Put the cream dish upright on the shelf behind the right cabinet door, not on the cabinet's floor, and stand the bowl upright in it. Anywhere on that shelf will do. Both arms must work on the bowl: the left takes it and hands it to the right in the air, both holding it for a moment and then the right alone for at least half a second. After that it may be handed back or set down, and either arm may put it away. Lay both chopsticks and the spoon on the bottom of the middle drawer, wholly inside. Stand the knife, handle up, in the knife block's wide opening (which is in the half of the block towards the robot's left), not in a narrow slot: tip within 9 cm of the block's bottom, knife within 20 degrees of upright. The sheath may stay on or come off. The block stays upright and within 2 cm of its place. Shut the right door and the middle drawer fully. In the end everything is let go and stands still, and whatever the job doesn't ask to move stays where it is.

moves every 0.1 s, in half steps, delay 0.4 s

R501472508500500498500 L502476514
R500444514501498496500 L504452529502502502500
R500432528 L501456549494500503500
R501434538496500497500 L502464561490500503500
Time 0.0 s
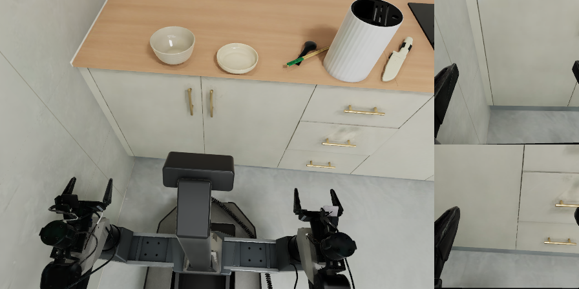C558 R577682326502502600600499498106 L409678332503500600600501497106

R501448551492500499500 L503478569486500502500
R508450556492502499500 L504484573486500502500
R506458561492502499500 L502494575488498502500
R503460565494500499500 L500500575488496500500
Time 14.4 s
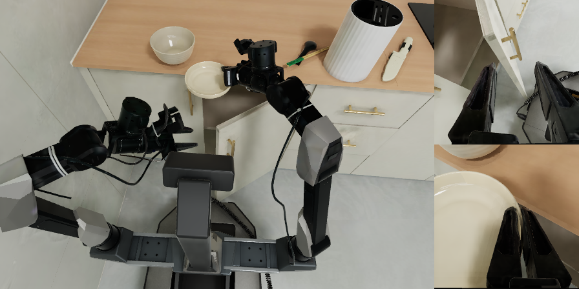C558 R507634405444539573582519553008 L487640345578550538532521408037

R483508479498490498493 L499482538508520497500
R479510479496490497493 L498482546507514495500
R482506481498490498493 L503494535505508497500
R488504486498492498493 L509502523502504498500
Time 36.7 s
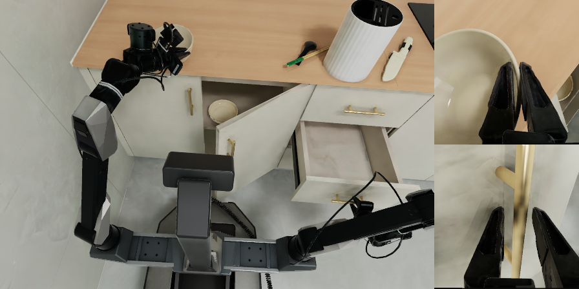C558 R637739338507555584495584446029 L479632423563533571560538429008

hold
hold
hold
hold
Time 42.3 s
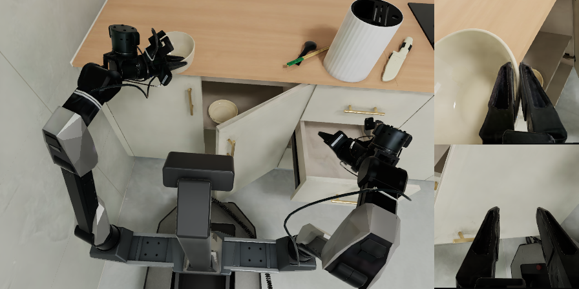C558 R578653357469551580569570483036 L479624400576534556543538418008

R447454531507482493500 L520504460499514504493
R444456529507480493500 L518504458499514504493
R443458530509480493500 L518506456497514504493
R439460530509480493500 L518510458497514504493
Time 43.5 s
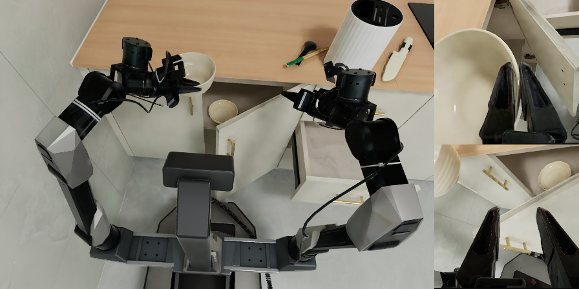C558 R546625371447541574580555526036 L491627377586541532516538409008

R422496522510478487500 L516512458497514506493
R449502517505488493500 L510508475497508504493
R455508518503490494500 L509504479500506502493
R453506518505490495500 L509506477500508502493
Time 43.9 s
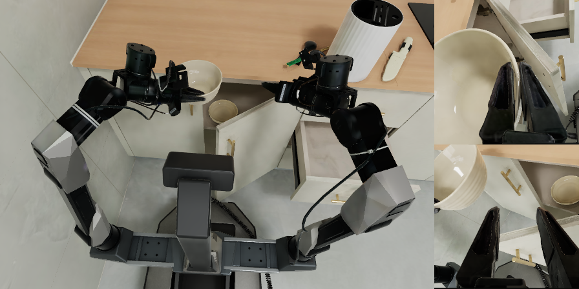C558 R534621374441539571579546541036 L493627369587542525508538408008

R451504515507490495500 L510508473499508504493
R470508514503494496500 L506508485497506504493
R476508513500496498500 L504508488
R478506513 L505506491500504502493
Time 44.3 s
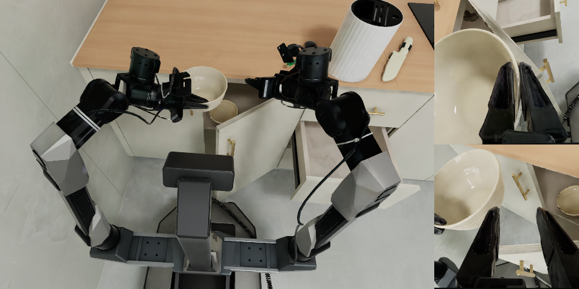C558 R523620378436539566577538552036 L496628363588544519501538408008

R476508513502496498500 L506506489
R478510513 L506506489500504502493
R482508512 L503506490
R483508510500498500500 L503506492500504502493
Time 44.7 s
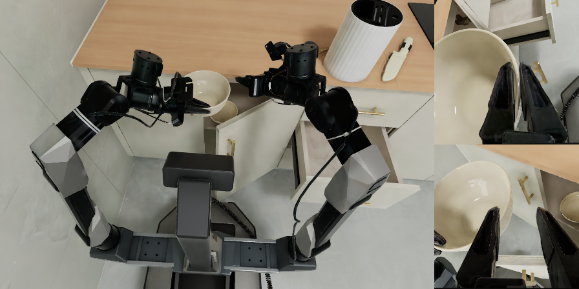C558 R518620380434539565576535556036 L497629360588545515497538407008

R483506510500496500500 L503506492
R483506510 L503504492498504502493
R487506508 L503506494
R494508503 L502504498
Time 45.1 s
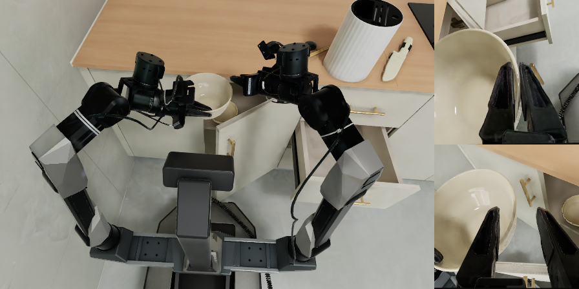C558 R514621382434538564575533557036 L498629357588545513495538408008

R496506501 L502506500
R498504502 L502506502
R498506502 L502506502
R498504502 L502506502
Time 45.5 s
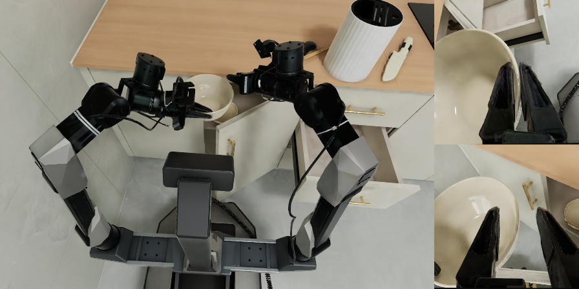C558 R512621383433538564574533558036 L498629356589545512493538408008

R498504502 L502506502
R498504500 L502504500
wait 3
R492514503
R483528508
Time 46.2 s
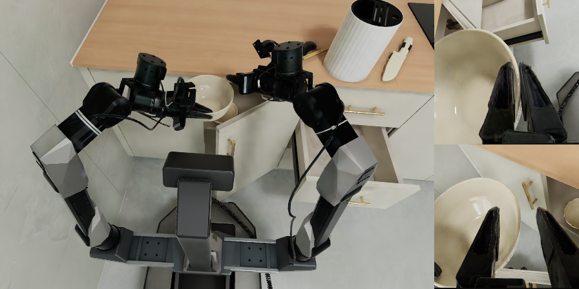C558 R512622383433538564574533558036 L498630356588546511492537408008

R487530504
R489532505495500495500
R489528507
R489530507
R493528505
R495524503
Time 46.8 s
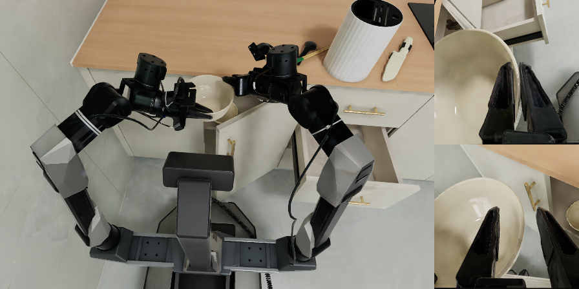C558 R509624384432538563573533559036 L498630356588546511492537408008

R494522503
R494524503
R494524503
R493524505
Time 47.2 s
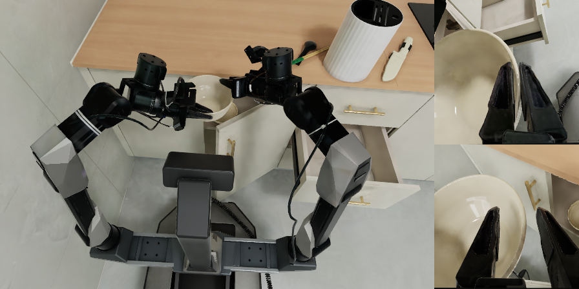C558 R507627385432538563573533560036 L499630356588546511492537408008

R495520503496502497500
R500514502496502497463
R500512500496502497463
R502510500498502498479
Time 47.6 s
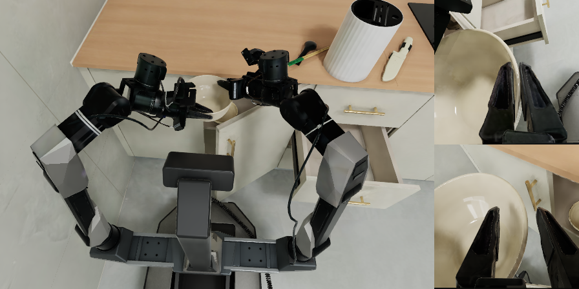C558 R506629386432538563573532560036 L499630356588546511492537408008

R496506497498498500491
R496506497498498500491
R496504497498498500491
R497504495
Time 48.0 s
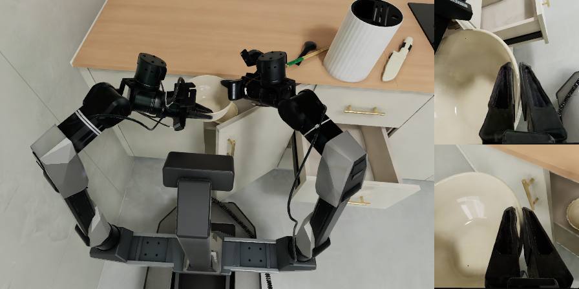C558 R506631386434539564575532558009 L498630356588546511492537407008

R497504495
R496502497
R498504498
R498502498
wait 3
L500498502500500500530
L500498502502500500530
R503498505 L497508504499496504520
R509480509508506503492 L498520502493498507500
R509476505508504503492 L498518502495498505500
R508482503504504503492 L500512502
R506490503 L500508500
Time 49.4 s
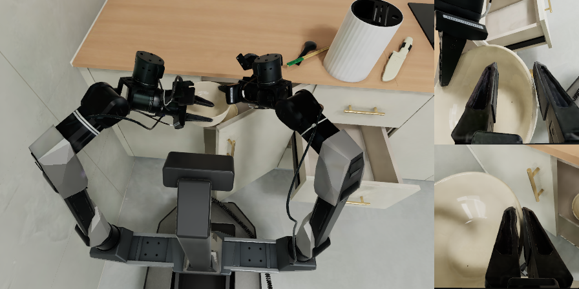C558 R504635385433543560574533559009 L499627356590543512493540409035

R504492503 L488486498498500500500
R502492500 L478464497499500496500
R502492500 L472448498501500494500
R500492500 L469446502503500494500
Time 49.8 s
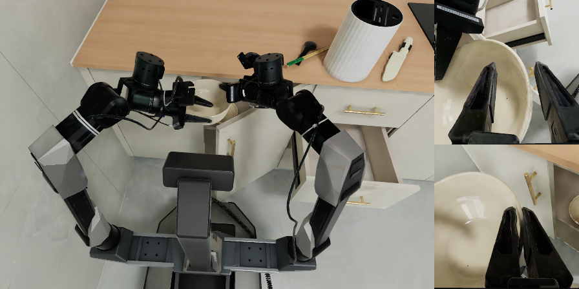C558 R505633386433542562574532558009 L498628356589544512493540408036

R500494500 L481466503
R500496500 L495490507
L499502504
L499506504
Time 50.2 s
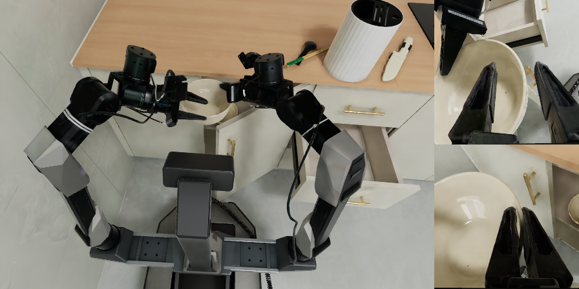C558 R505633386434542562575533558009 L494622354589543511493538408036

L500502502
hold
L492520499492498499500
L484538498484496500500
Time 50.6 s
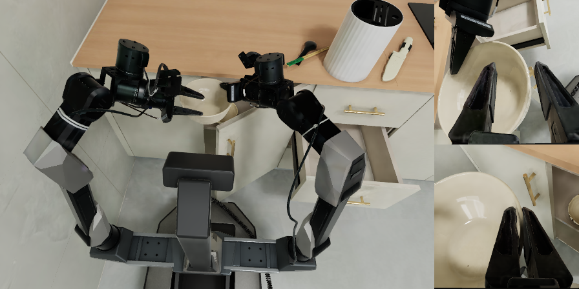C558 R505633386434541562575533558009 L493619355590542511493539408036

L484534498486496502500
L500524502
L512524504
L514528504
L508516499
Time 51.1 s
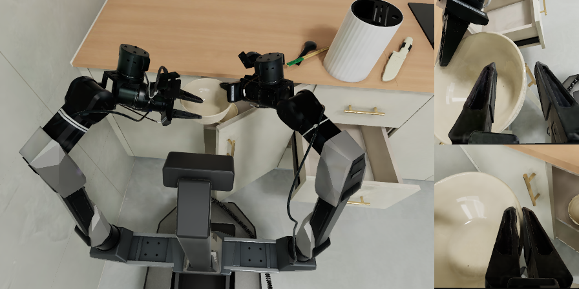C558 R505633386434541562575533558009 L492624355590543510494533406036

L508512497
L510510499
L510514499
L510514499
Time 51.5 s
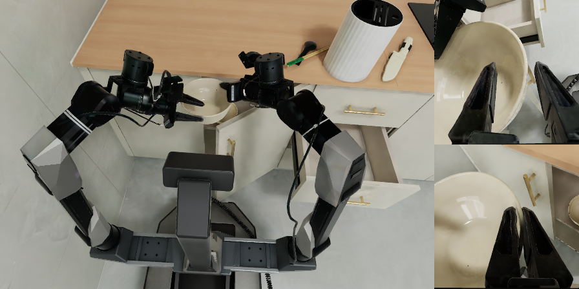C558 R505633386434541563575533558009 L493628357590543510495532405036

L510514499
L510514499
L506510497
L505506497500500500463
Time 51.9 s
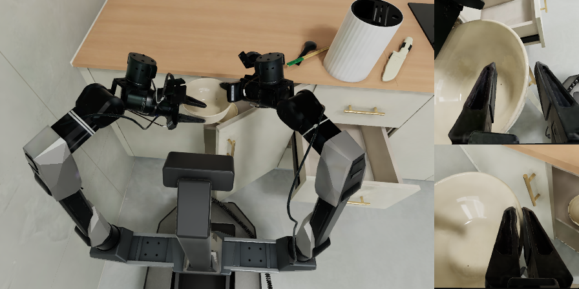C558 R505633386434541563575533558009 L494630357590543510495532405036

L503500496500500500463
L503498496500500500479
R504508501 L497492508504496499487
R504508503 L497490508504496499487
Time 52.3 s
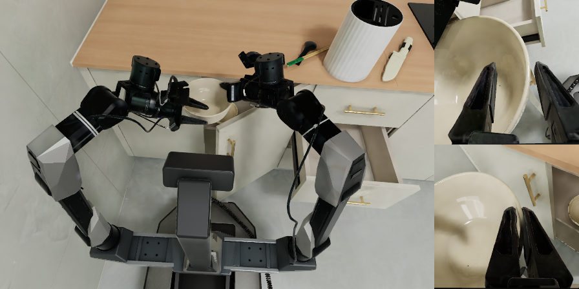C558 R505633386434541563575532558009 L496632357590543510495532405029

R502508502 L497490508504496499487
R502506502 L497490508
R502508502 L497492508
R502508502 L497494506
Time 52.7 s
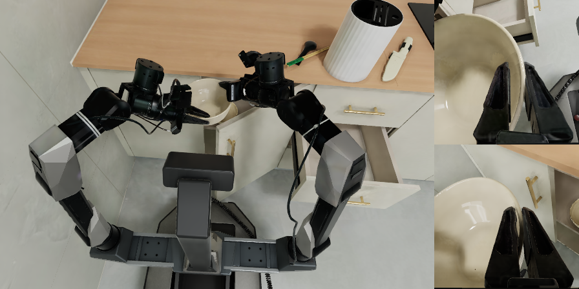C558 R505631386433540562574533559009 L496634356589544506492529405013

R502510500 L497494506
R502508500 L497494506
R502508500 L497494504
R502508500 L497494504
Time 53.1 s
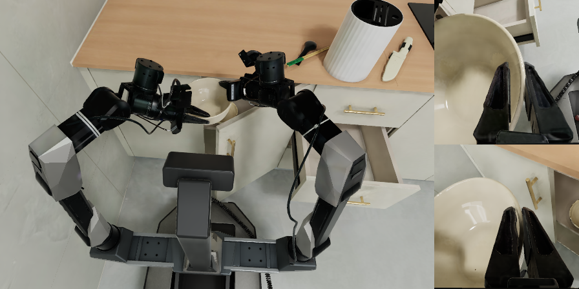C558 R505631386433539563574533559009 L496634356589544507493530405013

R502508500 L497494504
R502508500498500498528 L497494504
R502508500498500498528 L497494504
R498506498500498498520 L499494496500502498491
R494504499 L507494481501510496491
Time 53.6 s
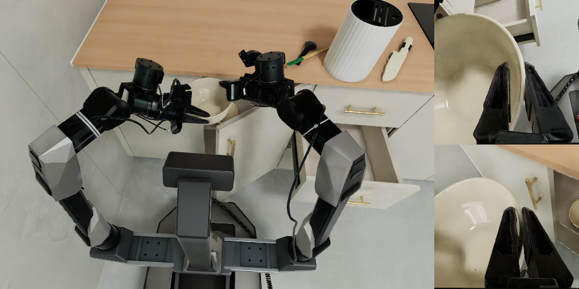C558 R505631386433539563574533559009 L496634356589544507493530405013

R494504499 L506496485500508498491
R496506499 L506502489
R498506500 L505504493
R507488493 L503502496
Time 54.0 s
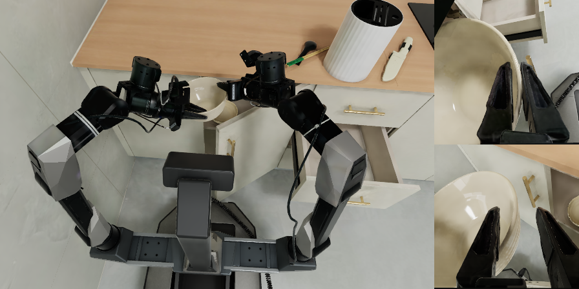C558 R506631386434540563575533557036 L495633359589544512498531405010

R516468484
R521446481
R523432483505500505500
R513454492
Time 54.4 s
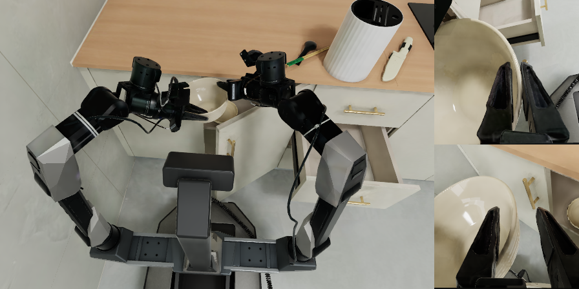C558 R506631386434540563575532558036 L496633357589544510495531405010

R506476499
R502492502
R500494502
R500492502
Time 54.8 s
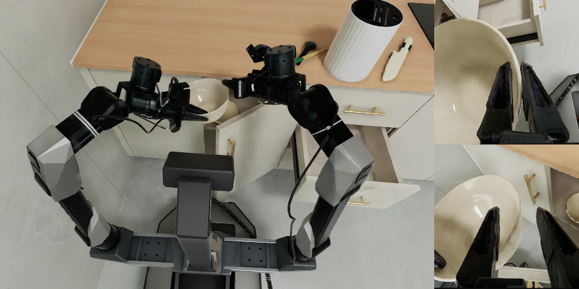C558 R509624382434541562575533558036 L496633357589544509495531405010

R500490500
R500492500
R500496500
hold
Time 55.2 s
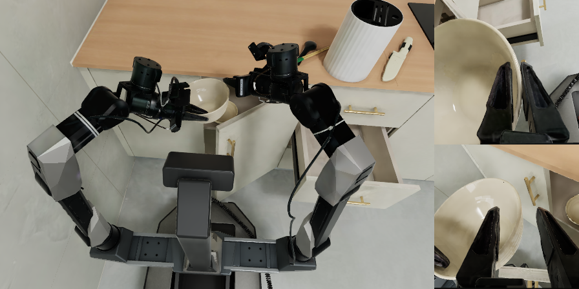C558 R510623382434541563575533558036 L496633357589544509495531405010

hold
R516488490500504500500 L493520519
R531480482502508502500 L486540541498504500491
R539470483505516507500 L480556554
R542464486505522509500 L482562558495500503491
R537476495503524506500 L487560549498502502491
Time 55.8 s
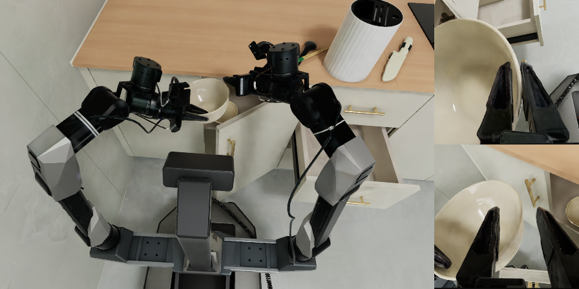C558 R510623382433540563575533558036 L496633357590544509494531405010

R532478502503524506500 L490558545498504500491
R525482508503524506500 L492562541498504498491
R523484509503524506500 L496566542
R523482511505524507500 L501568536498502498491
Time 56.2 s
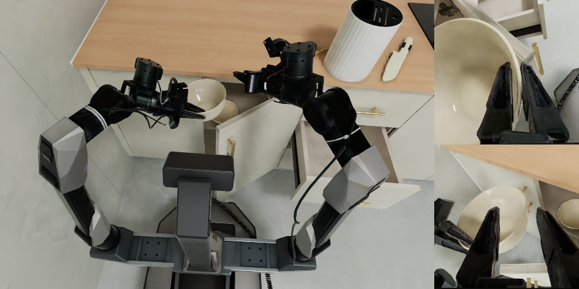C558 R517615380439534572579534551036 L493643366590544507492531405010

R524478513507524505500 L504568533
R524480515507524505500 L506570527498502498491
R524482517507524505500 L511570526501504496491
R525482522508524503500 L515570520501502494491
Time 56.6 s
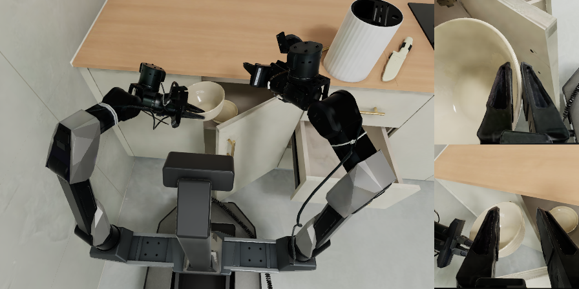C558 R522611382450530582585536538036 L493652374590543505490532406010

R529484524508524503500 L518570519501500494491
R530492528506524501500 L522570513501500496491
R534498531506524499500 L527570512501500496491
R538506534505522497500 L531570506503500496491
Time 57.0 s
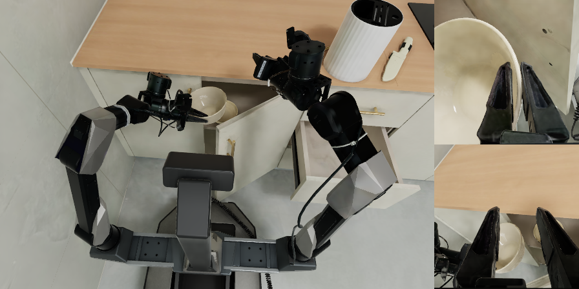C558 R529606386467523592590537523036 L495667381592540504489534407010

R538516534501518492500 L534570505503500496491
R535532535497516490500 L536566505503498496491
R535542535495516489500 L538566505503496496491
R534548535493514489500 L540564505505494497491
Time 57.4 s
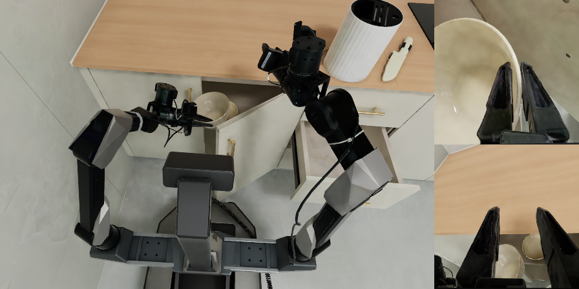C558 R536603391482517597592537510036 L499679385593536507492538408010

R532548533493514489500 L539564507505492497491
R532550531492514487500 L541560514502490498491
R530552530492514487500 L540558520502488500491
R528554530494514487500 L538548532504484503491
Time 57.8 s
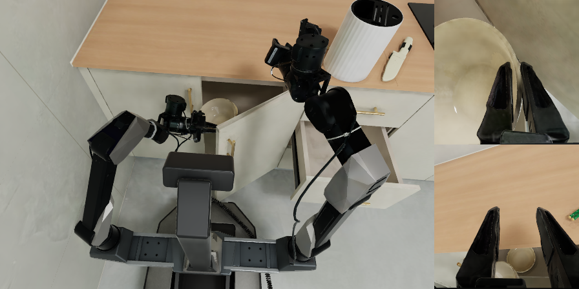C558 R543605396494515599595532501036 L506692388594533511496541409010

R526558530492514487500 L535538541504482503491
R522560529492518487500 L529526552501478504491
R520560529492520487500 L522522562499476506491
R513562526492522487500 L515514565497476506491
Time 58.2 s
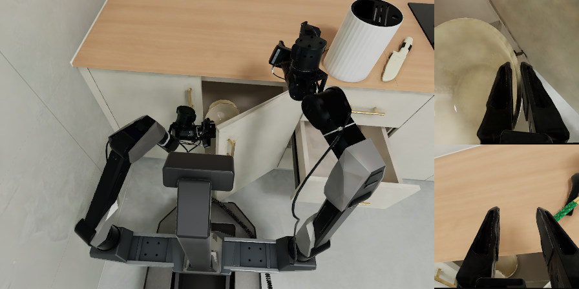C558 R549610402504516599596525492036 L514704392592533520504543410010

R509560525494524487500 L513508566497476508491
R501556522494524487500 L508502570495476507491
R497554520493524489500 L506496572493476507491
R493550519495524489500 L504494573493476507491
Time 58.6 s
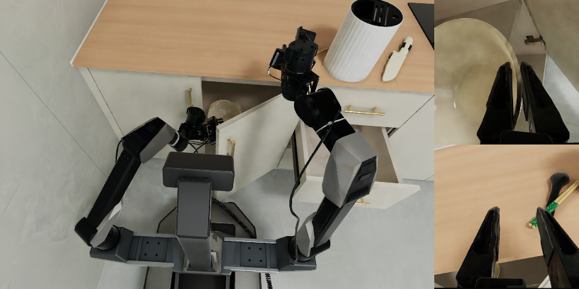C558 R555617407518517597596518479036 L518711404586537535517543412010

R491548519495524489500 L500494575493474505491
R489548519495522489500 L497498578493476505491
R489542519495522489500 L498502574495478505491
R492528513497514494500 L499500548498486502491
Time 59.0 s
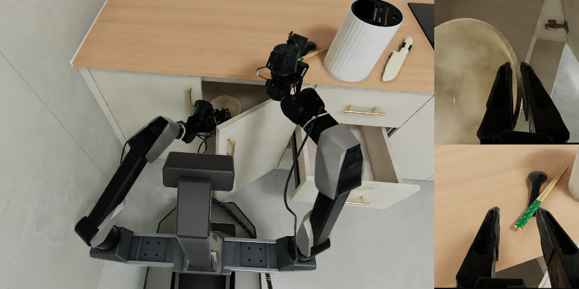C558 R557623410538515591591512461036 L520714417576546546528540413010

R492520515501514494500 L503510525500494500491
R498516514503522492500 L504520515
R499524520501524494500 L501530510
R500532526499520494500 L497530506
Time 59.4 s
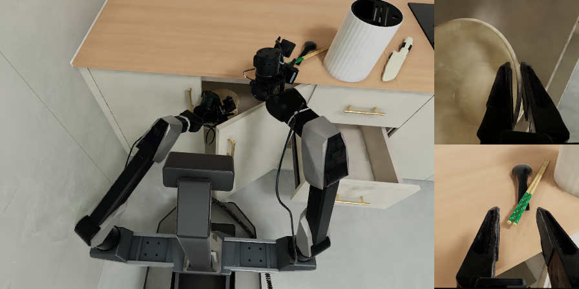C558 R557630413553514584584505446036 L520716430566552554539538416010

R501526522499514494500 L497518504
R504518517501508496500 L497508504
R508512513500506500500 L497504504
R511508510500506500500 L497504504
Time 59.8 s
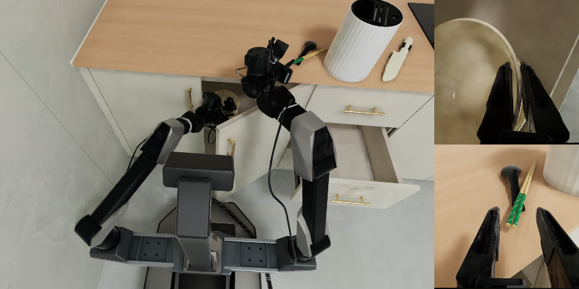C558 R558633416565510575576503435036 L521721432566552555540538416010

R511508510 L497508504
R511512512500504498500 L497508504
R511510512 L496512501
R505512507498504500500 L496514501
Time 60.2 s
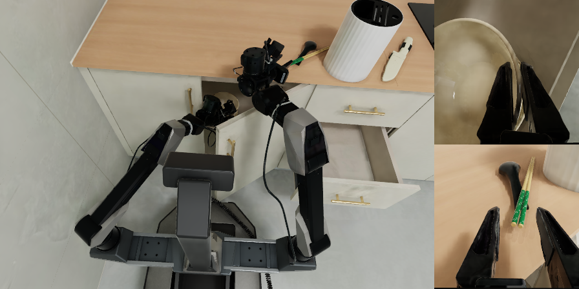C558 R558636419569509572572501431036 L521724432566552555540538416010

R502510502 L496514499498498502522
L494512499496498501522
L494516497495498503516
L492520497494498503500
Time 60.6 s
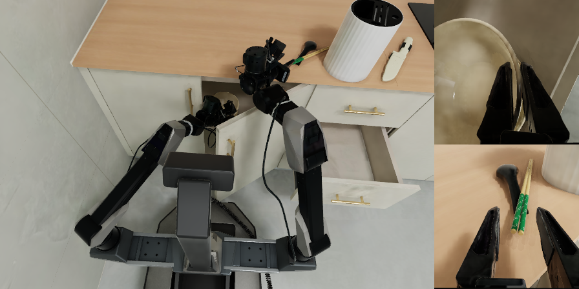C558 R560637421570508571571501429036 L521724433566550556540539417010

L492522497494498503500
L494520497495498503500
L494514497
L496510497
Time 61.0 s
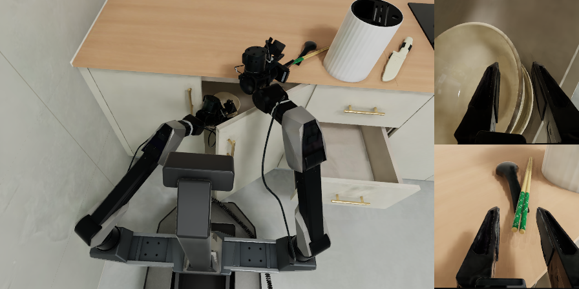C558 R560637421571509570570500429036 L522723433567549556541539418031

L498506500
hold
hold
hold
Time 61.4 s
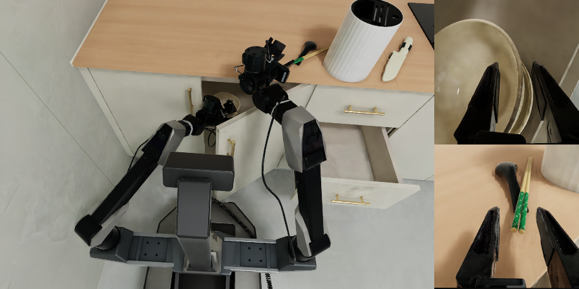C558 R560637421571509570570501429036 L521724433566550556541539418031

hold
R505508505498500502500 L500478488
R511514510495498505500 L498454473
R514516512493498507500 L500438456
R516514512491498507500 L506430444
R516514512491498507500 L506450430501500496500
R514514512493498507500 L501466434497498495500
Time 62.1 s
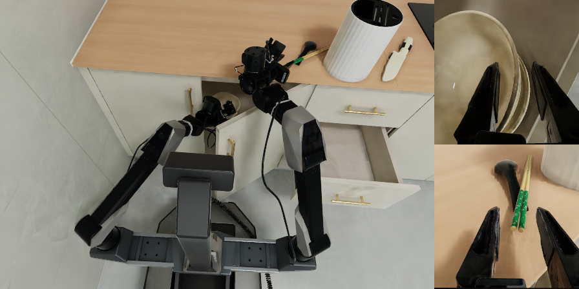C558 R561638421571510570570501429036 L520725432564552556541538417031

R509510509 L499478451
R509510509495500503500 L491480466495492491500
R509512509495498505500 L483482473492484485500
R511512510495498505500 L485484474492486487500
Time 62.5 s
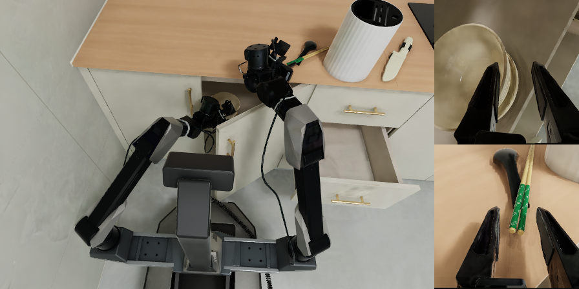C558 R564641423569518570571500429036 L519714422564550558544537418031

R507506507 L495486481497494494500
R505504507 L496486483497496494500
R503506506499500504500 L496486485497492492500
R505508505497500504500 L494486485497492492500
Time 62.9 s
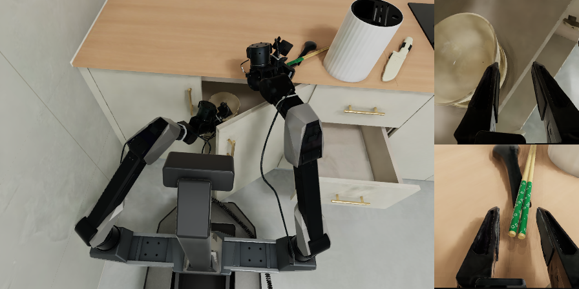C558 R565644425568522570571500430036 L515712417563549560553529421031

R505508507496498501500 L496486483497494492500
R505506505 L496488485497494492500
R505504505497498504500 L496488485497494492500
R504504503 L500490488
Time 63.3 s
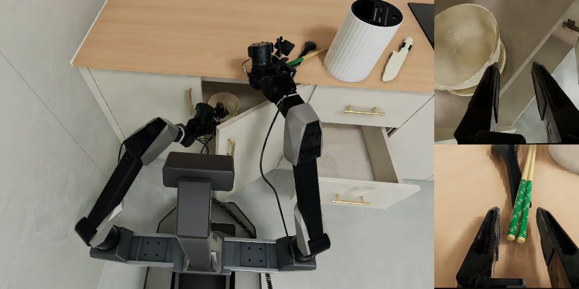C558 R566645426568524569571501430036 L513711415561548563560524423031

R502502502500500502464 L503490490
R500502502500500500464 L507490493
R500500502500500500479 L507492495
R500500502500500500488 L507492495
